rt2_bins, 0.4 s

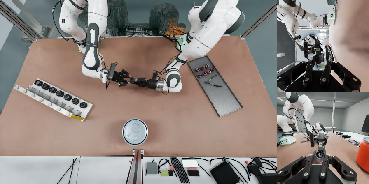R 461 -39 201, 15 96 -24, 99 -15 1, 36. L 465 -24 190, -16 -99 0, 0 0 -100, 43. Camera 818 25 943, -33 -2 -94, 0 100 -2

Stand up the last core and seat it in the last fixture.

0 127 85 125 129 128 115 255 132 153 128 128 128 128 131
